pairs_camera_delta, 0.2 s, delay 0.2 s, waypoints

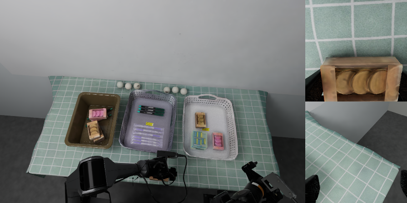R 442 293 758, 67 -12 74, 56 73 -39, 100. L 33 338 906, -1 41 91, 99 10 -3, 87. Camera 980, 2 -49 -87

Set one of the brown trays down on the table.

R: position x=-5 y=-7 z=+5 rotation rx=-1.0 ry=-2.7 rz=-2.6 grip=-28 | L: position x=+0 y=+0 z=+0 rotation rx=+0.0 ry=+0.2 rz=+0.1 grip=+12
